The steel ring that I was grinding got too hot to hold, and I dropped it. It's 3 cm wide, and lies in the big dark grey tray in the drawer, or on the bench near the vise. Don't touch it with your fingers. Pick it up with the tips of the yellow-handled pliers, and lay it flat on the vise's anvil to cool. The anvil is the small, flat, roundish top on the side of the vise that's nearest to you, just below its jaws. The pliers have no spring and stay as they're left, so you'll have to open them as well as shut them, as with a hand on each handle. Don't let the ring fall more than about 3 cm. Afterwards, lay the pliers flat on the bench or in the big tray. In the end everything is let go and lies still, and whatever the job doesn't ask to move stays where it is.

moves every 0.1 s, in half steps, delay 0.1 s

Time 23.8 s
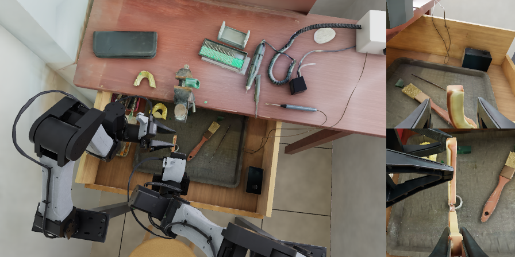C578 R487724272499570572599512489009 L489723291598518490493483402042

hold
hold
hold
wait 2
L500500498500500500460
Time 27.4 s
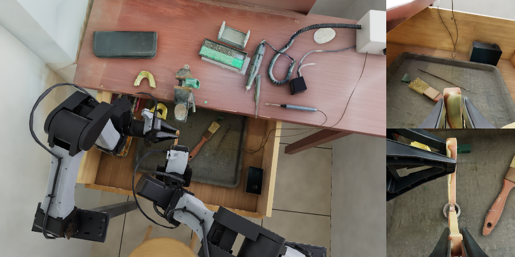C578 R488732278500570572599512489009 L491731296598517489491484402017

R467488501506500507492 L497510495
R473490497504498507492 L500512492
R475492497504498509492 L503512493
R475494499504498509492 L503516493
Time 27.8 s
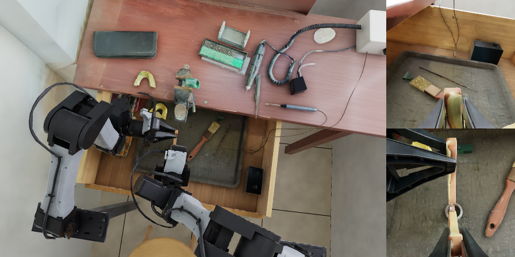C578 R487733279500569572599511489009 L490732296598517490492484402017

R475498499504498507492 L503518495
R477498499504500507492 L505518495
R477496499504500507492 L505516495
R477492499504498507492 L505512495
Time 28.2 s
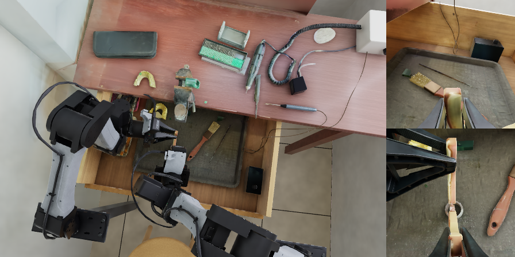C578 R487735278500569572599511489009 L489734296598517489492483402017

R478488501504498507492 L505508497
R484492501502498508492 L505508497
R490494500501498506492 L505508497
R494498499 L505508497
R500500498498498502492 L505508495
R506504499 L505508495
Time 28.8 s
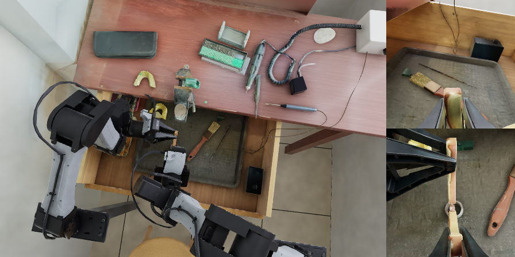C578 R487735279501569573599511489009 L489734296598517489492483402017

R507506496498500500492 L505508495
R505506495 L504508497
R505506495 L504508497
R505504495 L504508497
R505504495 L503508495
R505504495 L503508495
R505504495 L504508497
R505504495 L504508497
R505504495 L504508497
R503504495 L503508495
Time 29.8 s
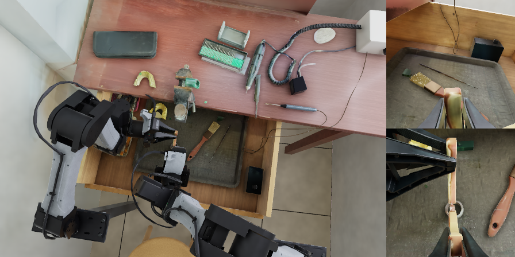C578 R487736279500569573599511489009 L489734296598517489492483402017

R503504495 L503508495
R503504495 L503508495
R503504495 L503508495
R503504495 L503508495
R503504495 L503508495
R503504495 L503508495
R503504495 L504508497
R503504495 L503508495
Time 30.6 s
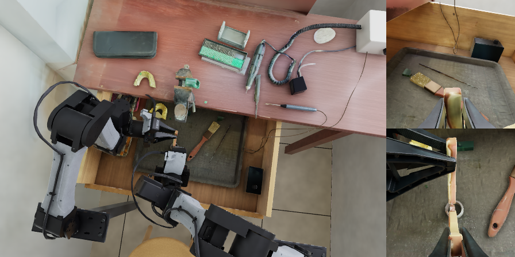C578 R487736279500568573599512489009 L489734296598517489492483402017

R503504495 L504508497
R503504495 L502508498
R501504496 L502508498
R501504496 L503508495
R501502496 L503508495
R502502498 L503508495
R502502498 L503508495
L503508495
R487480507495498507492 L505500485507502503490
R477460517492496512492 L507492474511504502490
R475460517494496511492 L507492474511504502490
R474460522496496509492 L506490478516504501490
R477460525495496507492 L505488483518502500490
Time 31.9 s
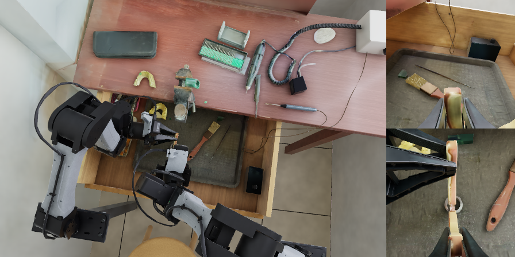C578 R487735278498574567598513488009 L490733294598517488490486401017

R477458529494494509492 L505486483520504500490
R478458531494494509492 L507486482522504499490
R480458533495494507492 L505486485524504499490
R478456533495494507492 L505486485524502497490
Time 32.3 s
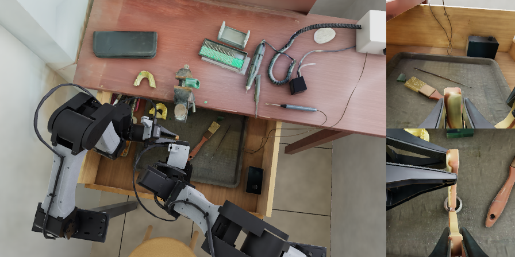C578 R488734279496580560598514488009 L490733292598518488489493401017

R479458535495492507492 L503486483524502497490
R478456539495492507492 L505486483526504497490
R483468536499494506492 L504492489526504497490
R486474531503496504492 L505494493526504497490
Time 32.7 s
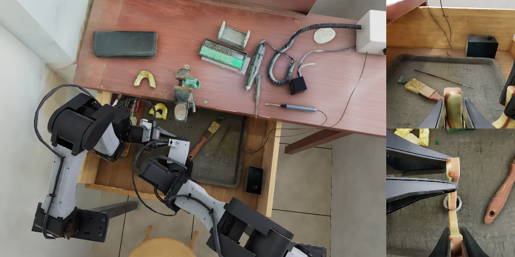C578 R488733279495584554598514489009 L490732291598518489490496401017

R492480528 L505496495524504497490
R494484528504498501492 L503498495522506497490
R497490525 L504498497522504497490
R499494523504498497492 L502500500522504497490
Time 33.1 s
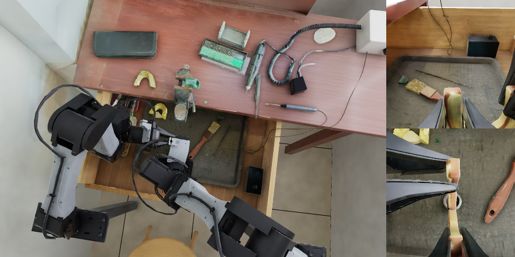C578 R488734279494585553598514489009 L490732291598518489490497401017

R502498520 L502500502522504497490
R502500520 L502500502520504498490
R504500520 L504500501520504498490
R504498520 L504500499520506498490
R504498520 L506500499520506498490
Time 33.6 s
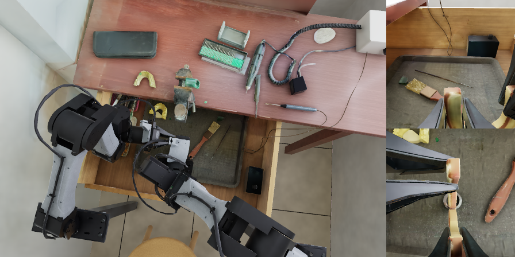C578 R488734279494585552598514489009 L490732291598518489489498401017

R504498520505500495492 L506500499522504497490
R502498520505498495492 L504500499522504497490
R502498520505498495492 L504500499522504497490
R502498520505500495492 L504500499522504497490
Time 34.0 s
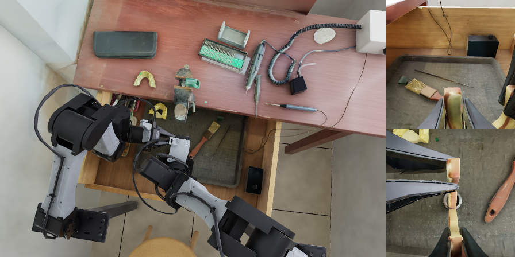C578 R488734279493585552598514489009 L490732291598518489489498401017

R501498516505500497492 L504500497520504498490
R501498514 L503500493520506498490
R500498512 L502500491518506498490
R500498510 L502500491518506496490
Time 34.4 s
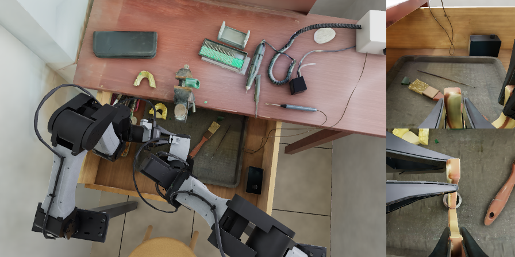C578 R488734280494585552599514490009 L490732292598518490490499401017

R500496508 L502500491516506497490
R501496506 L502500489514506497490
R499496504 L501500487514506497490
R501496504 L501500487514506497490
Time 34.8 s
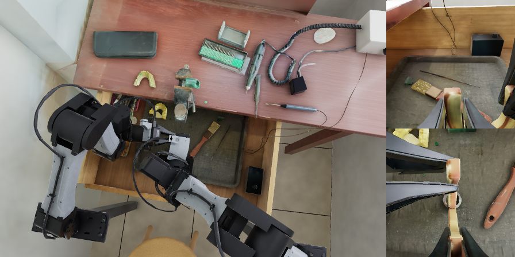C578 R488734281494585553599513490009 L490732293598518491491501400017

R498496502 L500500488512506498490
L500500488512506498490
L500500488512506498490
R485460497503500505492 L500480471508506500490
R469424490508500509492 L500460453504508501490
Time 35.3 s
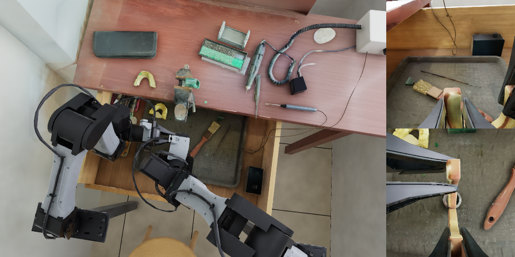C578 R488734281495585553599512490009 L490732293598518491491502400017

R469410488508500511492 L500448453506508501490
R471404490509502512492 L505442454506510499490
R481430498508502511492 L508460468507510496490
R486454501506502509492 L507478474507510496490
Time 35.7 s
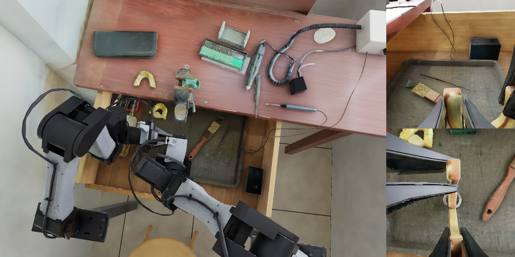C578 R487728279496585553599511491009 L489726290598520493493502400017

R490468502504502509492 L508488478507510496490
R494472501504502507492 L508488480507510496490
R496478501504502507492 L507490482509510496490
R500482500503502505492 L507490482509510496490
R504488499 L505492485509510494490
R506490499501502504492 L505492485509510494490
R505490497 L505492485507510496490
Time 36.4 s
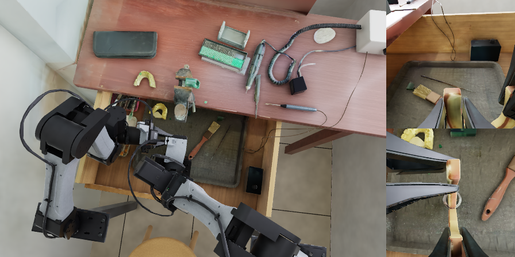C578 R487728279496584553599510491009 L489726291598519493493503400017

R504490497 L505494483507512496490
R504490497 L505494483507512496490
R503490495 L505492483507510496490
R503490495 L505492483509510496490
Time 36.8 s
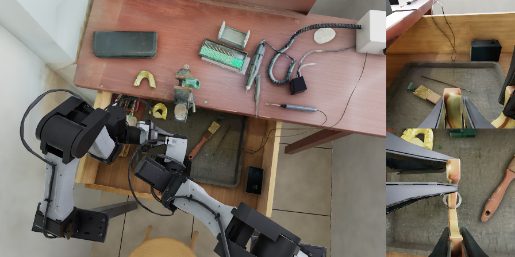C578 R487728279496584553599510491009 L489726291598519493493503400017

R503490495 L504492481507510496490
R503490495 L504494481507510496490
R501490496 L503494483507510496490
R502490498 L503492483507510496490
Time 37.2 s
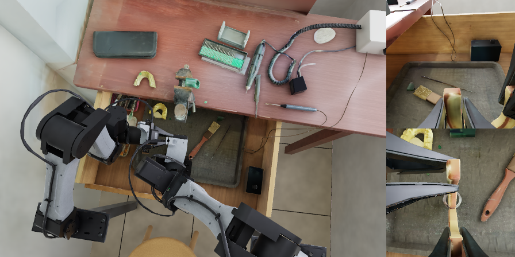C578 R488728279496584554599511491009 L489726291598519493492504400017

R500490498 L503492483507510496490
R500490498 L501492485507510496490
R500490500 L501492485507510494490
R500488500 L501490487509508494490
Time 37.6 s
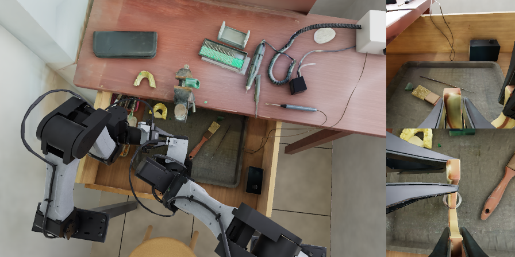C578 R488728279495585553599511491009 L489726290598520492492503400017

R500488502 L501490487509508494490
R500490502 L500492488507508496490
R498492500 L500496488507508496490
R498492500 L500494488507508496490
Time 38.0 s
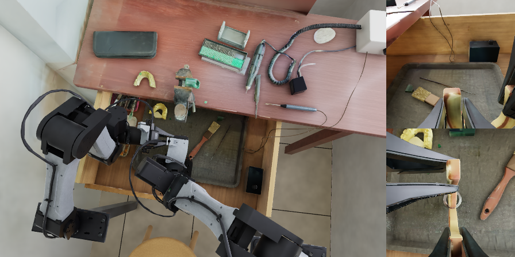C578 R488727278495585553599511491009 L489725290598519492491503400017

R498492502 L500494488507508496490
R498494502 L500494488507508496490
R498494502 L500494490507506496490
R483448497506500507492 L500468471504508499490
R470402492508500511492 L498444453502508500490
R469372488511500512492 L497414454504506499490
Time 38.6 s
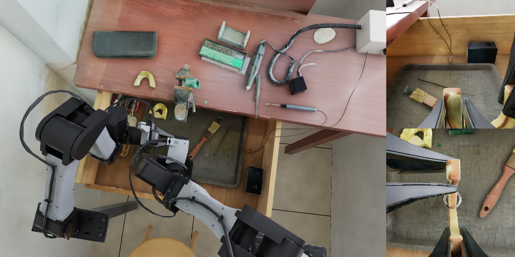C578 R488725277495585552599512490009 L490723289598519491490502401017

R468364494513500512492 L496406460504504499490
R475362507512500510492 L498406470506504499490
R480360514512500510492 L499404478506504499490
R486360521512500510492 L506396491510504498490
